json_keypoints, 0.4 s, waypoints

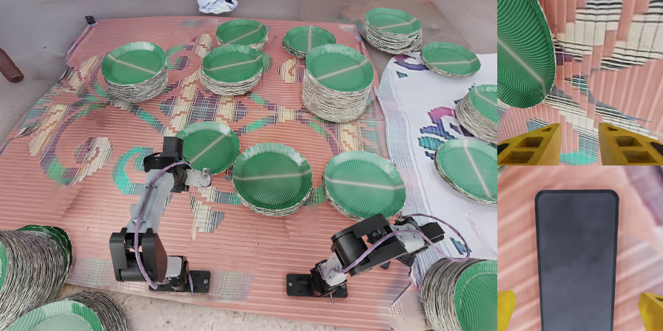R 129 -488 42, 25 -15 -96, -54 -84 -1, 91. L 300 235 172, 38 1 -92, -92 1 -38, 27. Camera -185 -5 982, 57 2 -82, 3 -100 0
{"right": {"points": [98.9, -469.5, 156.3, 158.7, -441.0, 41.8, 98.6, -534.7, 41.2]}, "left": {"points": [253.9, 233.9, 282.4, 278.0, 235.6, 162.6, 321.3, 235.3, 180.5]}}

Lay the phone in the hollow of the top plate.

{"right": {"points": [108.9, -474.9, 128.4, 169.1, -446.0, 14.0, 108.5, -540.6, 13.3]}, "left": {"points": [251.6, 238.0, 282.3, 277.2, 239.8, 162.7, 321.3, 238.7, 181.7]}}
